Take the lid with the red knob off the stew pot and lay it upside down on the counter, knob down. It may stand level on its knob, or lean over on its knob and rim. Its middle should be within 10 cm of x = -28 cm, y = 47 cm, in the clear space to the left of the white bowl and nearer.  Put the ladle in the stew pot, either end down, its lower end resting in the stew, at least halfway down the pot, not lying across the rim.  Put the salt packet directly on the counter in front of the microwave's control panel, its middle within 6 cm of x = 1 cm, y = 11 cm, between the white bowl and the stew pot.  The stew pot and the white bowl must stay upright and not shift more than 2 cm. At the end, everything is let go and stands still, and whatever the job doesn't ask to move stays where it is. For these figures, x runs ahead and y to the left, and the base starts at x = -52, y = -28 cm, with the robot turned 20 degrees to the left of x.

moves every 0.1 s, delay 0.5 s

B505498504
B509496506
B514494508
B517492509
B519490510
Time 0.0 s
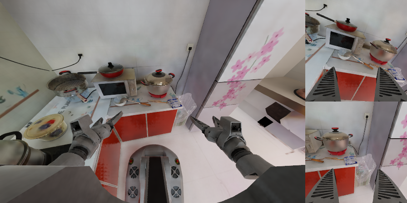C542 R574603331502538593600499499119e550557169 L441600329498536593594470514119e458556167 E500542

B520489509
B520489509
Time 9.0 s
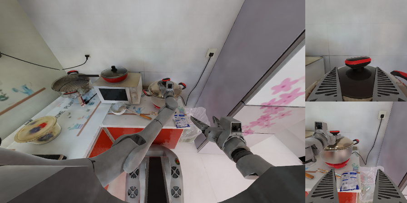C542 R574604333502538593600499498119e549558171 L531601430501503600600499499103e470584286 E500542

L501499499500500500460
L501499500500500500460
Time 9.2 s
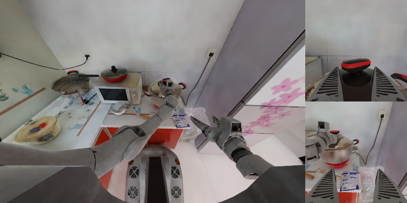C542 R574604333502538593600499498119e549558171 L532600435501503600600499499097e469580292 E500542

L501499500500500500460
hold
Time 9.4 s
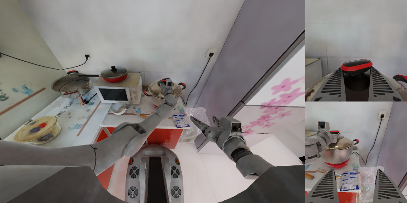C542 R574604333502538593600499498119e549558171 L531600436501502600600499499073e469578294 E500542

hold
hold
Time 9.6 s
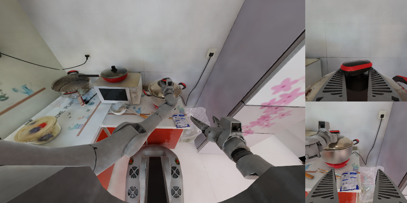C542 R574604333502538593600499498119e549558171 L532599437501502600600499499069e470578294 E500542

hold
L501490500500500500508
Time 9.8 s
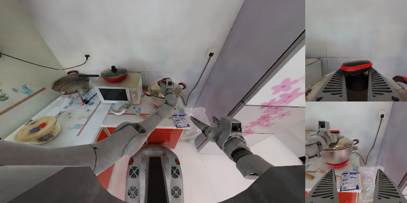C542 R574604333502538593600499498119e549558171 L532599437501502600600499499069e470578294 E500542

L501479500
L497467496501501501500
L493463491502502502500e477512495
L487465480502505505500e463519489
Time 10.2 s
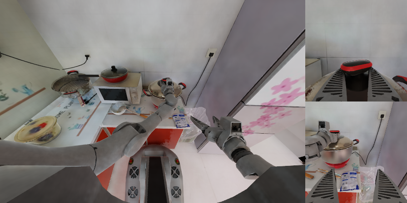C542 R574604333502538593600499498119e549558171 L532599437501502600600499499069e470578294 E500542

L479468473503507508500
L469477461503509511500
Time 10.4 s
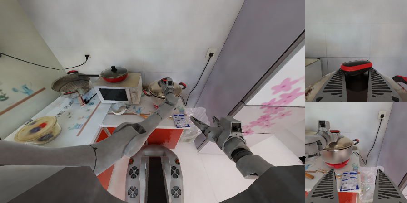C542 R574604333502538593600499498119e549558171 L532598436501503600600499499069e469579293 E500542

L467486451503511514500
L461491445504512515500
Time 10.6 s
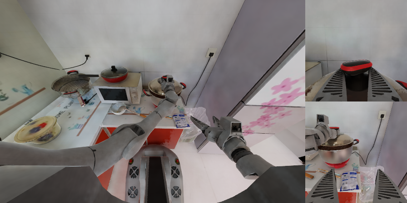C542 R574604333502538593600499498119e549558171 L531591435502502600600500498069e467581292 E500542

L461493443505512516500
L459493443505512516500
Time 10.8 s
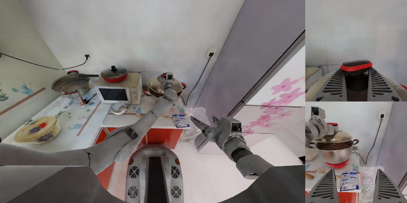C542 R574604333502538593600499498119e549558171 L529583431506501600600504494069e459584290 E500542

L460493442504513516500e424483452
L460496446503511517500e429472452
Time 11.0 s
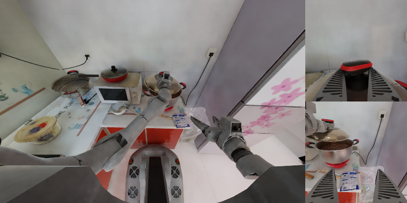C542 R574604333502538593600499498119e549558171 L523579423513500599599511487069e448589284 E500542

L461501449503509519500
L459507458503506521500
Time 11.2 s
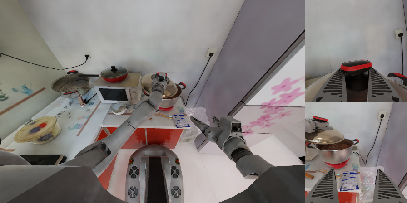C542 R574604333502538593600499498119e549558171 L516577412521498598595522479069e433591277 E500542

L458510465503504523500
L456516473502501525500
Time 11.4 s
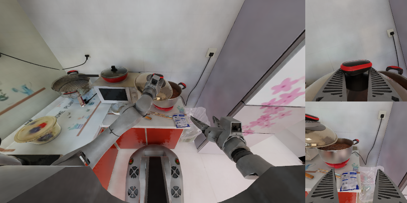C542 R574604333502538593600499498119e549558171 L508574402530498595591532473069e418589269 E500542

L454519479502499526500
L453523483502498527500e478451477
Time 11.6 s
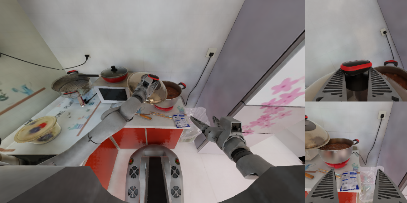C542 R574604333502538593600499498119e549558171 L499573392536499593584543468068e404583260 E500542

L451524484502497527500e484456477
L451527484501496527500
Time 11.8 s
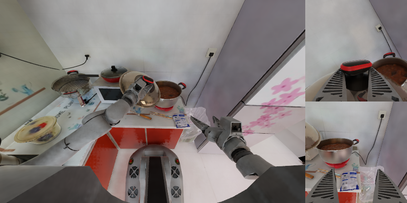C542 R574604333502538593600499498119e549558171 L489573385538502592576556467068e392573253 E500542

L452528483501496527500
L451529483501497527500e496477476
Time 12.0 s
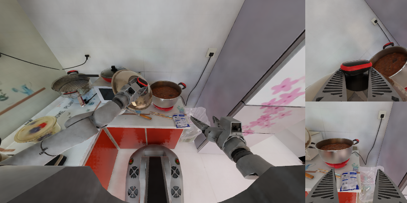C542 R574604333502538593600499498119e549558171 L479575381537507593565569469069e385562247 E500542

L450530483500496526500e498485474
L447530484500495525500
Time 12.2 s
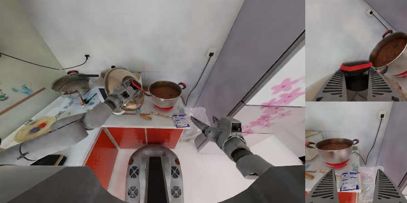C542 R574604333502538593600499498119e549558171 L468577379533510594552581473069e381553243 E500542

L447526485501495525500
L447528484498495525500
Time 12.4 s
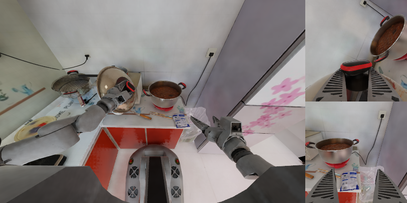C542 R574604333502538593600499498119e549558171 L458579377527513595536590477069e378545239 E500542

L449530483496495525500
L452532482493495524500e500491492
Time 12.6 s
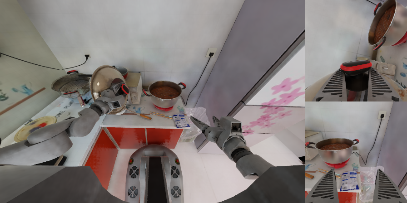C542 R574604333502538593600499498119e549558171 L448583375522516596518596480069e378540235 E500542

L453535481490494524500e500494496
L453533482489493523500
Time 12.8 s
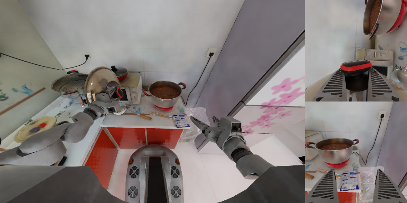C542 R574604333502538593600499498119e549558171 L438587372516517597502598482069e377537231 E500542

L454532482488493522500
L458534481487493522500
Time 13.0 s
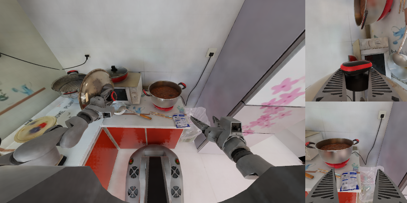C542 R574604333502538593600499498119e549558171 L427592369509521597485597481069e377534229 E500542

L458534481486493522500
L459533482486494522500e501504522
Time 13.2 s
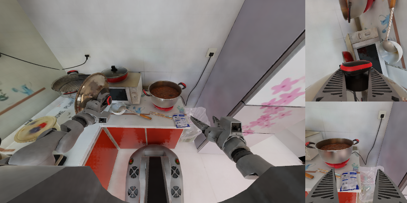C542 R574604333502538593600499498119e549558171 L418599366502528596469592474069e377532228 E500542

L459532483487494522500e503508525
L457529486488494522500
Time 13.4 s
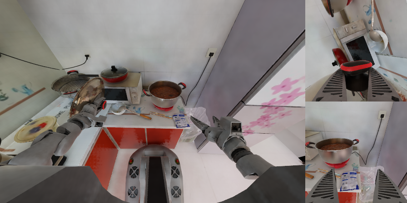C542 R574604333502538593600499498119e549558171 L408606362492535593456583465069e377531229 E500542

L458522492490494523500
L461524493489495523500
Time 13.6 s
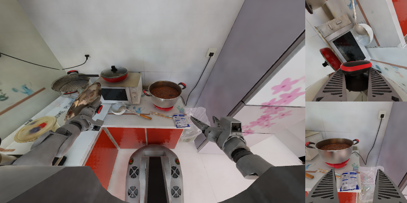C542 R574604333502538593600499498119e549558171 L399613358481542589446571455068e377529234 E500542

L454520501489494525500e501545489
L453518515490496525500e504552484
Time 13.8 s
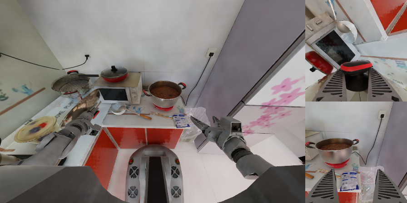C542 R574604333502538593600499498119e549558171 L391621352470548582438556445068e377530239 E500542

L457525520489498523500e509554488
L468524531490501518500
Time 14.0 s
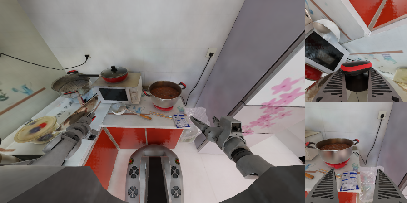C542 R574604333502538593600499498119e549558171 L383629347460551576434541437068e378532244 E500542

L474524535490504515500
L479523541491506512500
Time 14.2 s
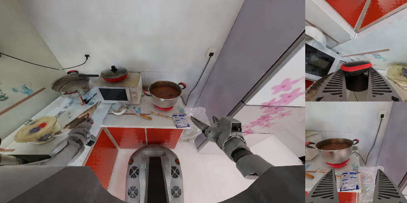C542 R574604333502538593600499498119e549558171 L377636343452552570430526433068e378537246 E500542

L481519546493506510500
L484517543495504508500e515527520
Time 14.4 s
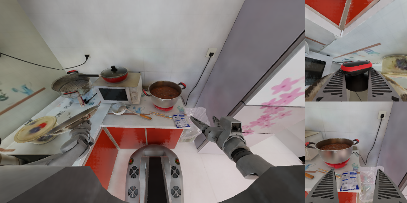C542 R574604333502538593600499498119e549558171 L368642344442549565428507431068e379546243 E500542

L487516540497502505500e516525520
L492515530
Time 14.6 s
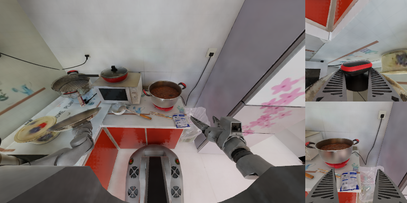C542 R574604333502538593600499498119e549558171 L362649348437547562427492432068e381554243 E500542

L494512524
L495507517
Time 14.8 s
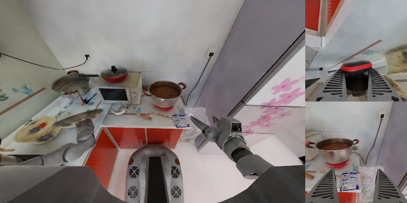C542 R574604333502538593600499498119e549558171 L358655356437547562425482437068e383559247 E500542

L497505511
L499502506
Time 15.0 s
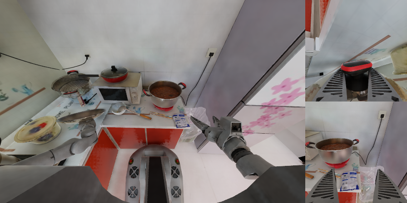C542 R574604333502538593600499498119e549558171 L356659363436546562424475440068e386564251 E500542

L499501504
hold
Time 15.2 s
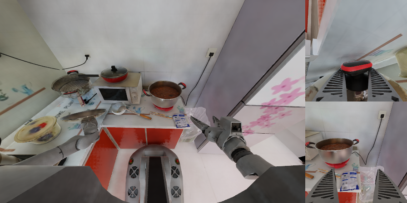C542 R574604333502538593600499498119e549558171 L354663368436546562424474441068e389568254 E500542

hold
hold
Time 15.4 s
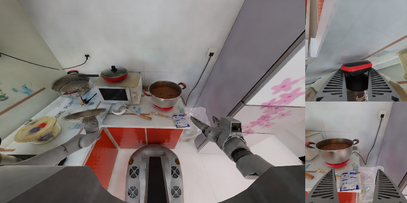C542 R574604333502538593600499498119e549558171 L354665371436546562424474441068e390570256 E500542

hold
R490506506500496499500 L500500500500500501514
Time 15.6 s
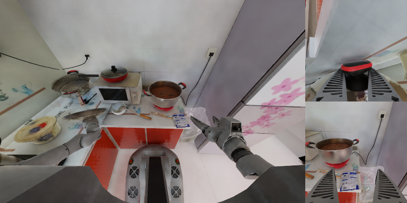C542 R574604333502538593600499498119e549558171 L353665372436546562424474440068e391571257 E500542

R480511512500492498500 L500501500500500501505
R467516519500487496493 L500500500500500500507
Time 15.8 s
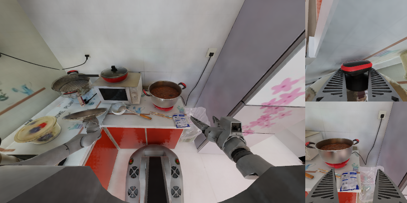C542 R574604333502538593600499498119e549558171 L353665372436545562424474440068e391571257 E500542

R460519523500484496493
R452523527501481495490 L500499500500500500508
R448526530501480494495 L499499500500500500507
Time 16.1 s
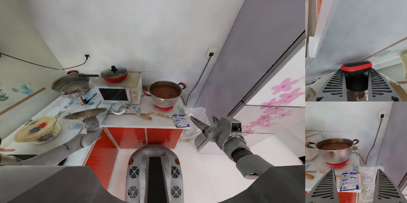C542 R573605333502538593600498499119e549559171 L353665372436545562424474440070e391571257 E500542

R446526532501479494491 L499499500500500500509
R446525533501478494494 L499500500500500500507
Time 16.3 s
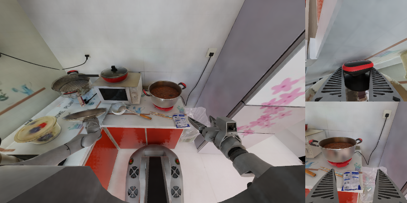C542 R569608336497538592600496505117e553562173 L354666372436545562424474440075e392572257 E500542

R447525533501478493491 L500500500500500500508
R448525533501479493495 L501501499500500500506
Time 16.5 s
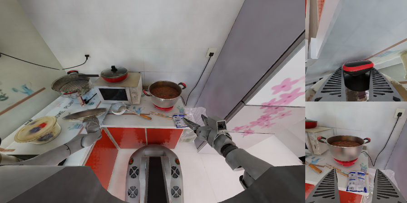C542 R561612340487539591598494516110e558569176 L354666372436545562424474440078e392572257 E500542

R449525534502479493491
R450525535502479493494
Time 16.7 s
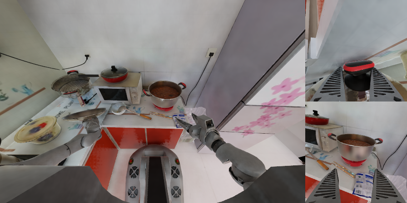C542 R550618345476539589595490530104e565576183 L354666372436545562424474440083e392572257 E500542

R451523536502479493491
R452521537502479493494
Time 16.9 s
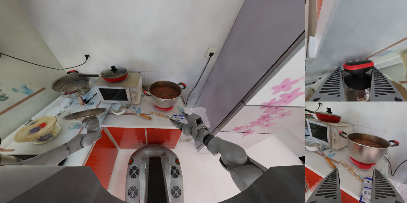C542 R538624350464540584589487544098e572584192 L353665372436545562424474440087e392571257 E500542

R454520537503480494491
R456518537503480494495
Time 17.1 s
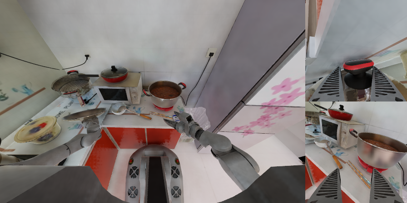C542 R527631355454542578581484557092e577590202 L353665372436545562424474440091e392571257 E500542

R463514533502484495494
R471509531502487495500
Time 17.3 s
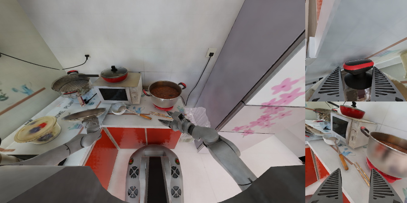C542 R516637360444545570570481568086e581595215 L353666372436545562424474440091e392571257 E500542

R479505521502491497500
R486501516502494498500
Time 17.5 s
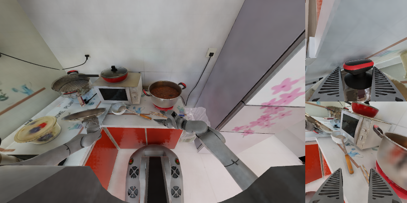C542 R506643365436547561559478578079e582598229 L353665372436545562424474440091e392571257 E500542

R493499508501497499500
R497497505
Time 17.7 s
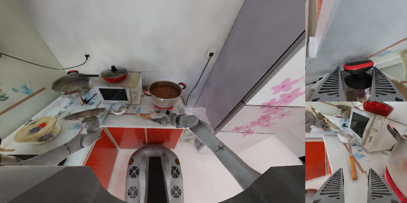C542 R497649370430549552547476585074e582599241 L353665372436545562424474440091e392571257 E500542

R499498502
hold
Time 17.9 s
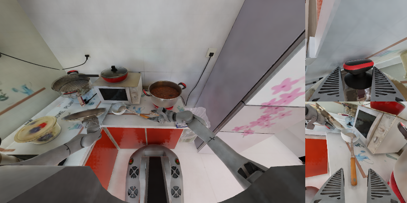C542 R492651374428551547539474588072e580599251 L353665372436545562424474440091e392571257 E500542

R499499501
hold
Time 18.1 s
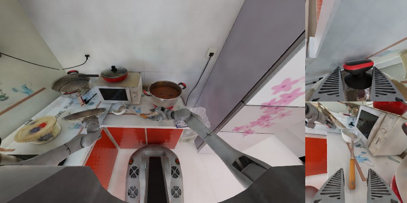C542 R489652376427551545536473589072e579599255 L353665372436545562424474440091e392571257 E500542

hold
hold
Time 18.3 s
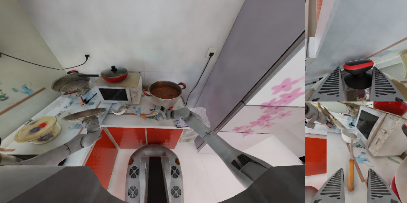C542 R489652377427551545536473589072e579599256 L353665372436545562424474440091e392571257 E500542

hold
hold
R494508501500498500494 L502500497
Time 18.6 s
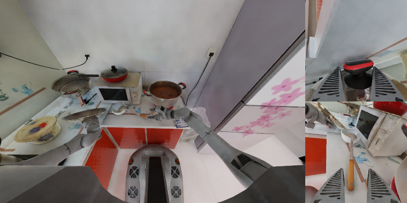C542 R489652377427551545536473589072e579599256 L353665372436545562424474440091e392571257 E500542

R488516503500497500494 L504499494
R485522507500497500490 L509498489
R483525509501497500494 L512497485
R487522510501498501491 L519493479
R490518509501499501494 L523489474
